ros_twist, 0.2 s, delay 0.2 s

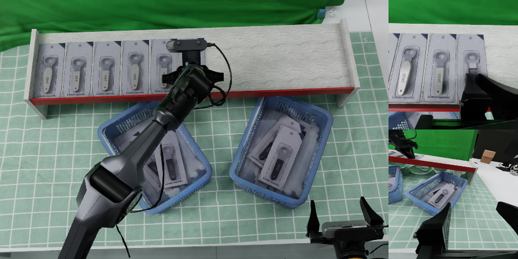R 174 -309 140, 92 -4 -39, 3 -99 16, 100. L 513 7 125, 54 1 -84, 2 -100 1, 20. Camera 28 11 1024, 35 -1 -94, -2 -100 0

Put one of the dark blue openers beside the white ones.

right_twist: {linear: {x: 0.000, y: 0.000, z: 0.000}, angular: {x: 0.00, y: 0.00, z: 0.00}}
right_gripper: {position: 0.100}
left_twist: {linear: {x: 0.000, y: 0.000, z: 0.000}, angular: {x: 0.00, y: 0.00, z: 0.00}}
left_gripper: {position: 0.034}
